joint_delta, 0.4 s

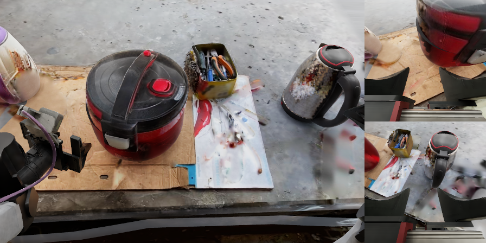R joints -51 110 102 -49 -59 -52, 381 -495 227, 84 32 -43, 34 -94 -2, 81. L joints 13 76 24 33 33 11, 359 222 117, 89 -35 -28, -37 -93 -1, 87. Camera -3 2 710, 58 -9 -81, -5 -100 7

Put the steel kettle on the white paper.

R480547553502523513499 L508499501486494495500
